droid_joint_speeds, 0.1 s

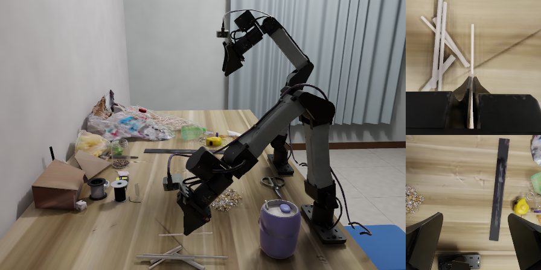R joints -10 77 126 -87 -6 -10, 249 -271 425, 78 -5 -62, 0 -100 7, 87. L joints 14 101 59 -5 10 11, 423 316 60, 69 0 -73, -1 -100 0, 2. Camera 424 1114 597, -6 -95 -31, -100 6 0

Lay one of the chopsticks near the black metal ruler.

[0.00, 0.00, 0.00, 0.00, 0.00, 0.00, 0.00, -0.61, 0.30, 0.55, -0.20, 0.09, 0.12, 1.00]
